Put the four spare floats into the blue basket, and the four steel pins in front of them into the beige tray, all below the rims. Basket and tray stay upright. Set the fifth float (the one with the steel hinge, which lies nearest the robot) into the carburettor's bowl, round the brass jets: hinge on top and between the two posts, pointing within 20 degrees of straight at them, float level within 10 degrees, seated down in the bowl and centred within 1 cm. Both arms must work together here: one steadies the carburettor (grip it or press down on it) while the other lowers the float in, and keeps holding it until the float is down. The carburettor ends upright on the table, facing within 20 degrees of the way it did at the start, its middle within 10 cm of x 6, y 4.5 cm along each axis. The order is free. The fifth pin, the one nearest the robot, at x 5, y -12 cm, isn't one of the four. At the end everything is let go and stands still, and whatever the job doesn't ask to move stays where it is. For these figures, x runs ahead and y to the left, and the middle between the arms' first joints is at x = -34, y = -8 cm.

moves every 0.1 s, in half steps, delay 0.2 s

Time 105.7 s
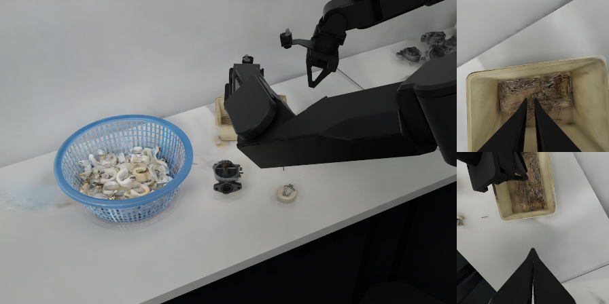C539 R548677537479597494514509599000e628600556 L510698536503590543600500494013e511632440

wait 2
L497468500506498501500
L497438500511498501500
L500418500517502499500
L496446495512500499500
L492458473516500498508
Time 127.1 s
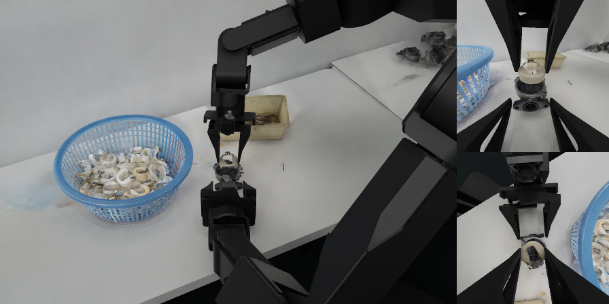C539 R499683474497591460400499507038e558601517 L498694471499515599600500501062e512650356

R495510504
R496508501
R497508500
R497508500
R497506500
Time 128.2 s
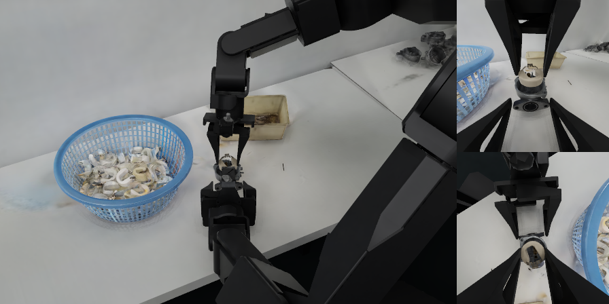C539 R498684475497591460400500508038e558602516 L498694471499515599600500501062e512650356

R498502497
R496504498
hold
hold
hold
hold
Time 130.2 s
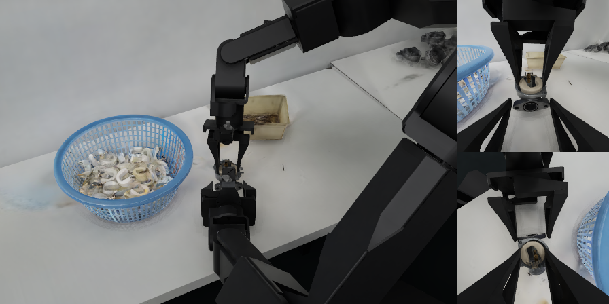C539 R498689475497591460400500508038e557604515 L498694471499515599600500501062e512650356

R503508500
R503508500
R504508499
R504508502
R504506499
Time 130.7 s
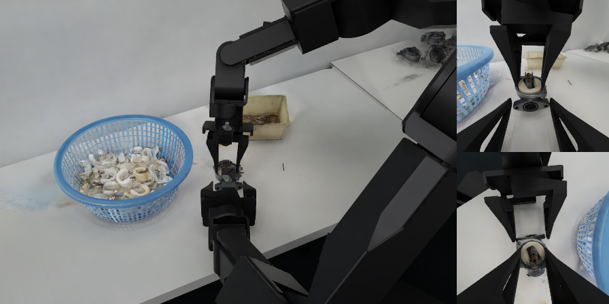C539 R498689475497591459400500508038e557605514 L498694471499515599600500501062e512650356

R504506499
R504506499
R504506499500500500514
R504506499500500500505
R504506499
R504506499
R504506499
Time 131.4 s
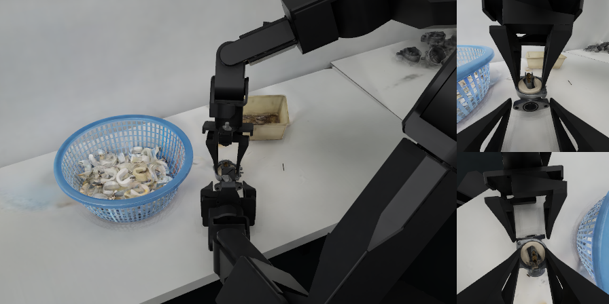C539 R498689475497591459400500508039e557605514 L498694471499515599600500501062e512650356

R504498499
R504490499
R503480500 L501500502497500500490
R503470500 L500500503494500499490
R500460500
R499456496
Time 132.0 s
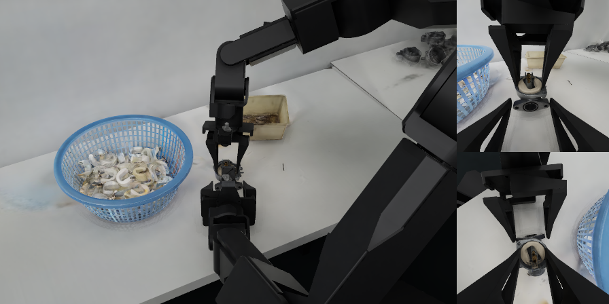C539 R498689475497592460400501510040e557604515 L499694471500516599600500500062e512650356

R497450505497496502509 L494502499498498501514
R490450520498498504508 L494502499
R488450530499500506512
R489450531499500506509 L498498501500500500490
R490452526499500506511 L500498500500500500492
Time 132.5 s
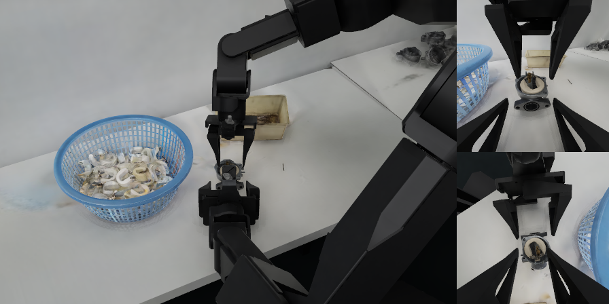C539 R500684478499592461400502508053e558602517 L499694471499517599600500501072e512650356

R489454521499500506507
R490454520498500504509
R490454520498500504506
R488458520498500507507 L499498498500500500514
R488460517498500507500 L500498497500500500514
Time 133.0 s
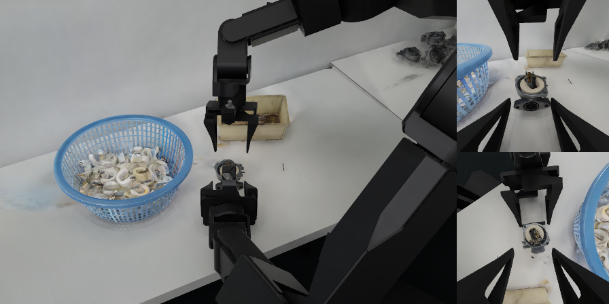C539 R500680482499592461400503508065e560599520 L499694471499517598600500501065e512650356

R490466513 L501492479500500500509
R489468506 L499488463
R490472503 L500488454
R490472503 L501496469
R490472503 L506494478
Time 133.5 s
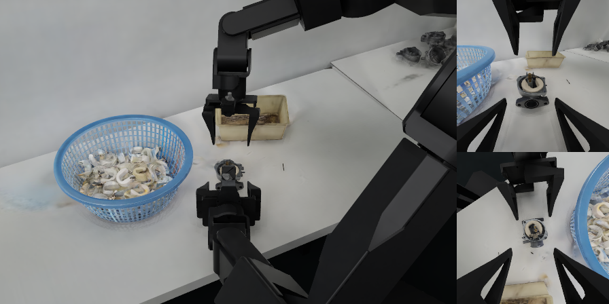C539 R500679484498592460400502509069e560597521 L498693467499518598600500501079e512648353

R490472503 L504492479
R494480502 L502494473
R497490500 L499496473
L503494478
L501496479
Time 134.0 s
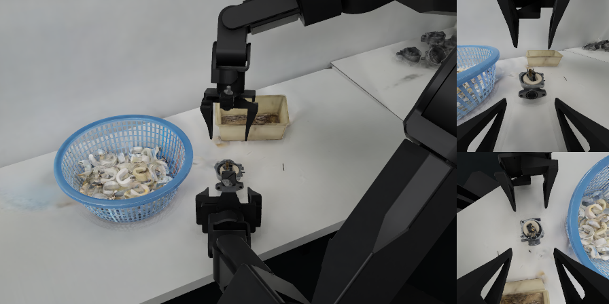C539 R499676485497592460400500508069e561596522 L498691463499518598600500501079e512646349

L501496479
Re495488494 L501496482
Re495490494 L502498486
R504504505 L503500490
R506508498 L502500493
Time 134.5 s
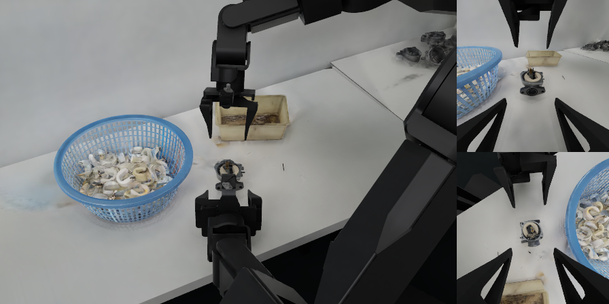C539 R498674485496591459400499509069e561595522 L499690460499518598600500501079e512644346

R505508496 L502500493
R503506498 L501502494
R503504500
hold
hold
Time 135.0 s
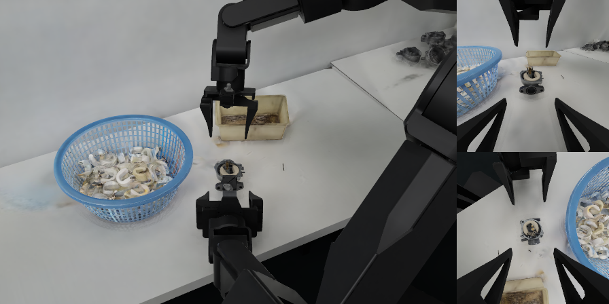C539 R499675485496592460400500508069e560594522 L499690459499518598600500501079e513644346

hold
hold
hold
hold
hold
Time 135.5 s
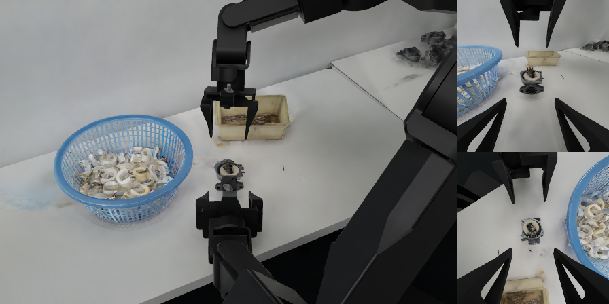C539 R499675485496592460400500508069e560594522 L499690459499518598600500501079e513644346

hold
hold
hold
hold
hold
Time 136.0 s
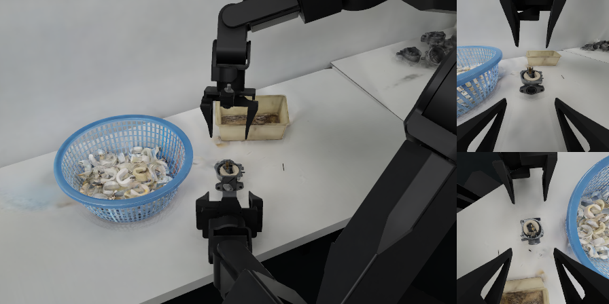C539 R499675485496592460400500508069e560594522 L499690459499518598600500501079e513644346

hold
hold
hold
hold
hold
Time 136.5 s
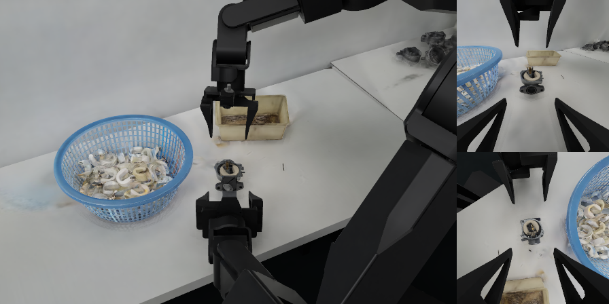C539 R499675485496592460400500508069e560594522 L499690459499518598600500501079e513644346

done
